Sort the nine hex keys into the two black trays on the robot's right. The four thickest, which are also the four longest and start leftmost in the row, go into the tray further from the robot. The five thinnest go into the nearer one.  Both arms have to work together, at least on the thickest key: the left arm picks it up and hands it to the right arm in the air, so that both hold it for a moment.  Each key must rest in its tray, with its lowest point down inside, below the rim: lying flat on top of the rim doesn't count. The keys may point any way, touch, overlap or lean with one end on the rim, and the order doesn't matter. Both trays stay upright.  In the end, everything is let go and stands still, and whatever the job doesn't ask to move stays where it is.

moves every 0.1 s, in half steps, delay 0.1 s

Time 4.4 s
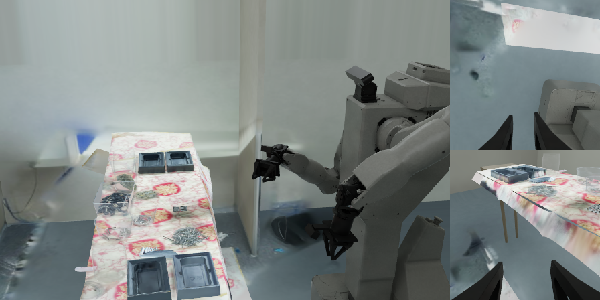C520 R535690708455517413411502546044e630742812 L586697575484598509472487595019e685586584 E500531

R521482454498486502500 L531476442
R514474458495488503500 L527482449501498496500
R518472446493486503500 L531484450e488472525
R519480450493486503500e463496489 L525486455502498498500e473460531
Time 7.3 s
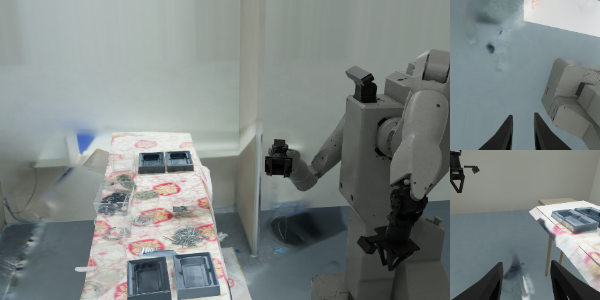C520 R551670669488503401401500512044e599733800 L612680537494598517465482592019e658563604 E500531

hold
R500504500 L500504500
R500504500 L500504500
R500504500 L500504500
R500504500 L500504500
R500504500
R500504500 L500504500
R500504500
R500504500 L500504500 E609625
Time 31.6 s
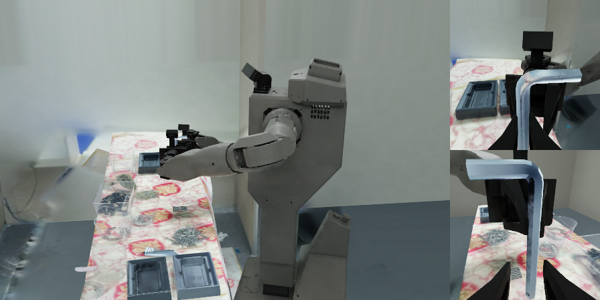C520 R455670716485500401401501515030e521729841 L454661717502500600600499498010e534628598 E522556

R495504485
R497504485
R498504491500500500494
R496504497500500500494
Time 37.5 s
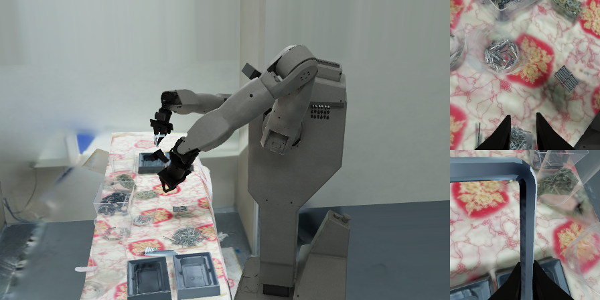C520 R423676772479578441402480509010e502664883 L452675639467584543554480582023e558567628 E522556

R468508553528502503500 L497530430496482477500e466514488
R468510553528502505500 L495532430496482477500e464518485
R468510551528502505500e497440506 L494532432496480475500
R473512548527502509500e499444506 L495532428495478473500
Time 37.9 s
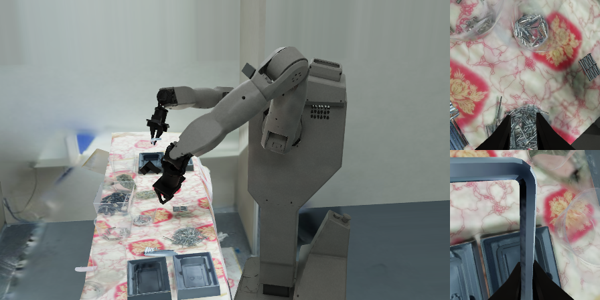C520 R418681781478588457403478505010e501654884 L451680625476590536538475589023e550568627 E522556

R475510548528500513500 L495532430495478473500
R478512545530498516500 L495532430495480473500
R483516540528498515500 L494530434495480473500
R490508523516498511500 L495522458497486483500e460514495
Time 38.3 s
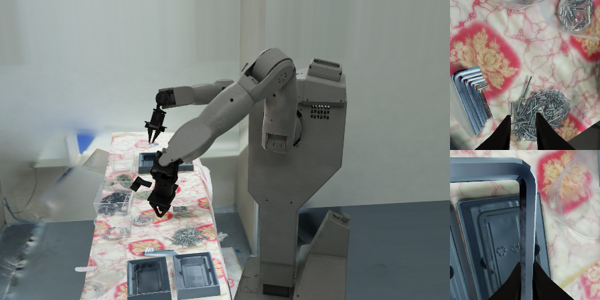C520 R415685789470592474405469499010e501647885 L450684611488595529520473594023e540569627 E522556

R492510519513498508500 L496520467499490486500e464512499
R492514521515498509500 L498518467499490486500
R492514523517500509500 L495518460497488485500
R495512517511500506500 L500518469498490489500
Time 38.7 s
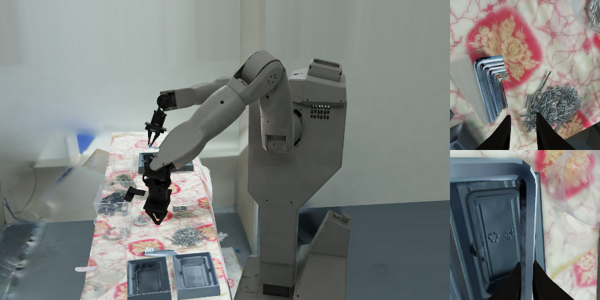C520 R414689792467593482406465494010e502645885 L450686605495596527511473596023e532570628 E522556

R496508513509500506500 L498516477499492492500e451498522
R494504513509500506500 L499512484499494492500e448494529
R494504511507500505500 L501514482498494491500
R494504509505500505500 L500508480496496491500
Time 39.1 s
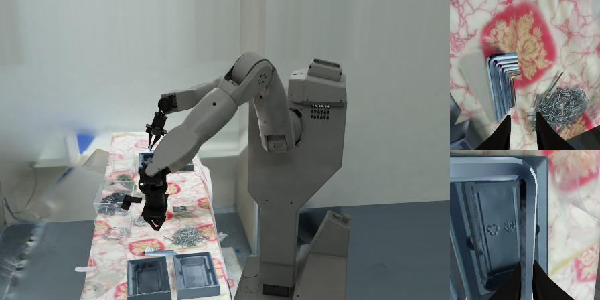C520 R414690794465593486407463492010e502644885 L450689602499596527506473596023e525571630 E522556

R496506509505500505500 L497506485499496494500e464500520
R494506511507500505500 L499508484499494494500e457498525
R494504511508500503500 L503512486497496493500
R495500507e500514500 L501506492
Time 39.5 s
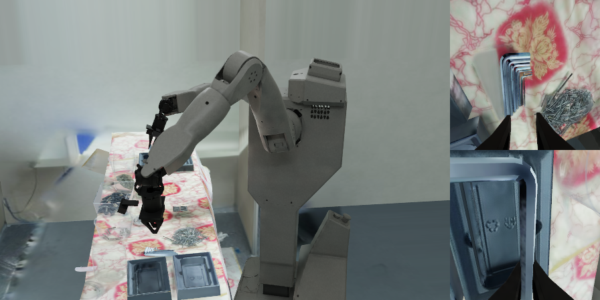C520 R413692796463592490408462490010e502644885 L449690600501596526502474596023e520570632 E522556

R495496503e500516500
R496498501
R497506504
R498504502
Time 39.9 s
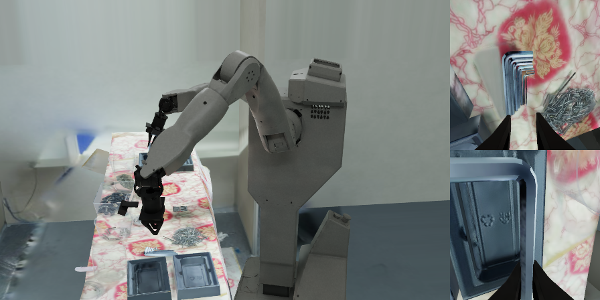C520 R413690796462592491408461489010e502644885 L449690599501596526502474596023e519570633 E522556

hold
hold
hold
hold
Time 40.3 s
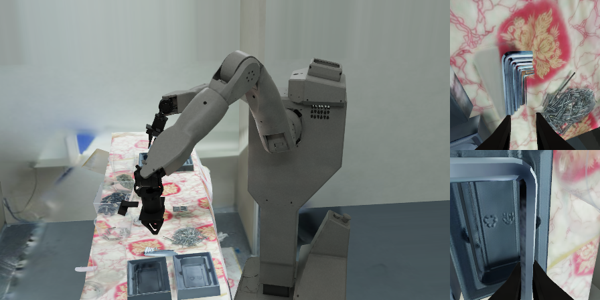C520 R413691796463592491408462489010e502645885 L449690599501596526502474596023e519570633 E522556

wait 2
R500504500
R492528501 L501520496
R486552499500502500500 L499536492
R486568497 L498550489
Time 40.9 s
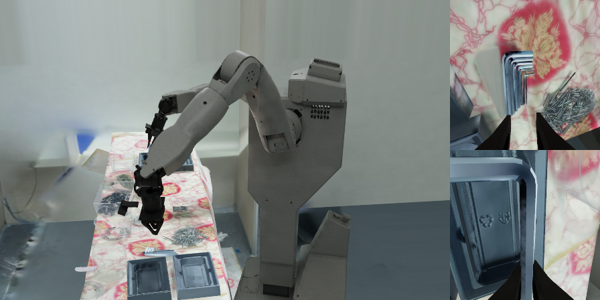C520 R411692796460591490409460491010e501646885 L449690598501597526502474597023e518571632 E522556

R493574495 L500562490e472532487
R497562495e497552493 L501564494e470532488
R496548497e501548496 L503562494
R501540496 L500552498
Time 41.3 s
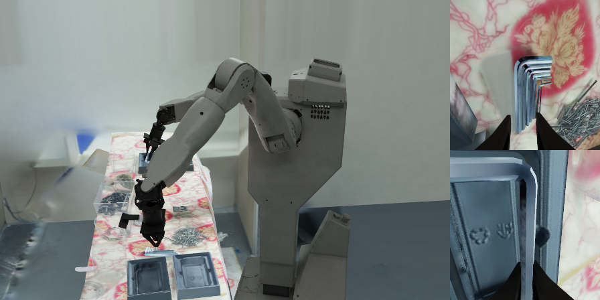C520 R409703796461592491409460491010e501653883 L450701596502597526501474597023e514576630 E522556

R504544499 L500546502
R502530498498500500514 L498528502
R500514498498500500509 L498514502
R502506498500500500505 L498504500
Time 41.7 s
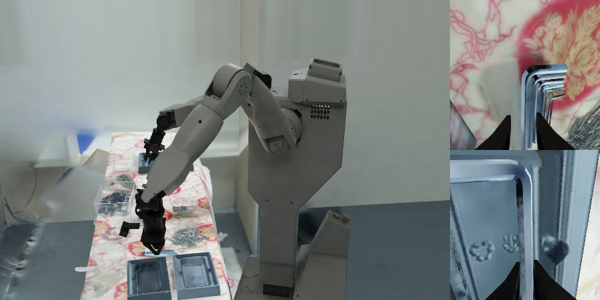C520 R409708796461592491409460492019e501657883 L450707597502596527501473596023e513579627 E522556

R504508499 L498504500
R504508499 L496504499
R504508501 L498504500
R502478500
R502448500
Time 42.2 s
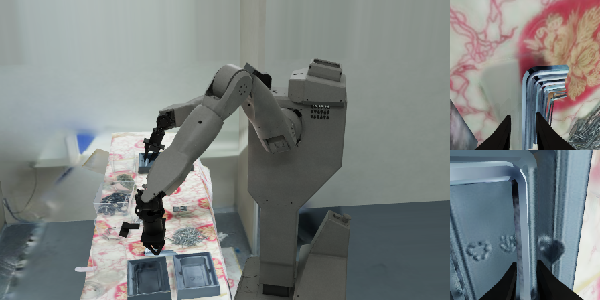C520 R409708796462592491408461491018e501656883 L449706596502596526501473596023e513579627 E522556

R500432500 L498504500
R494430499 Le488500510
R498446500 L500504502e488500512
R500464500 L504504499
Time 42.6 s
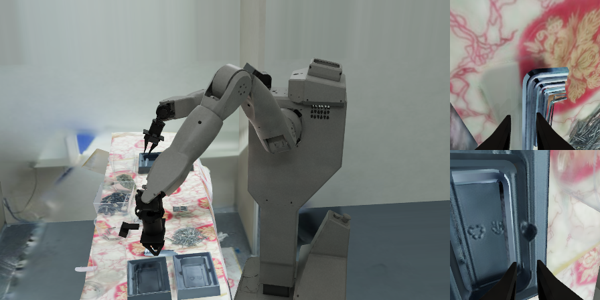C520 R409694795460591491409460491018e500651883 L449707596501596526501474596023e512579628 E522556

R502476500
R502482500
R502484500e498502500
R502486500e498504498
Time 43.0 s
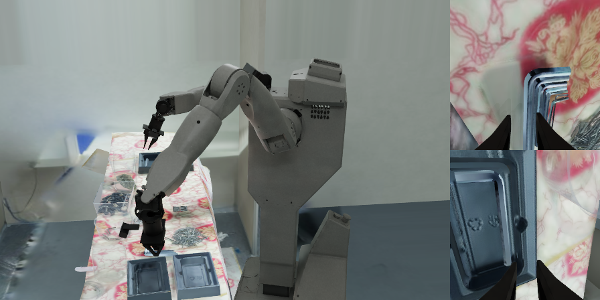C520 R410691795462592491408461491018e500648883 L449707596502596526501474596023e511579628 E522556

R498486500
R500492500 L500504500
R502490502 L500504500e490502508
R500488502 L500504500e490502508
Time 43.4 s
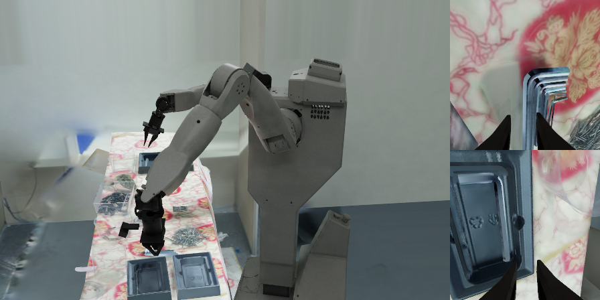C520 R410687795461592490409461491018e500647883 L448706597501596527502473596023e511579629 E522556

R500494502
L500506500
R502504500 L500506500
R502504500 L500504500
